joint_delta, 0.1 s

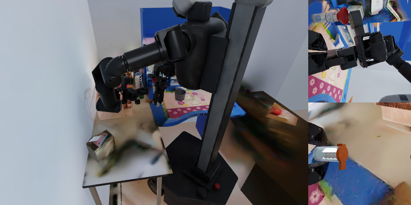R joints -42 -34 81 -107 -142 19 -53, 217 84 75, -19 52 -83, -9 -85 -51, 30. L joints -71 56 -134 -82 63 -59 -48, 276 110 183, -18 -97 -14, -98 18 1, 0. Camera -418 845 795, 54 -61 -58, -75 -66 0

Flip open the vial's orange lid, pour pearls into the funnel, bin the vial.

R462471506513599636635470 L499502501498499502500500
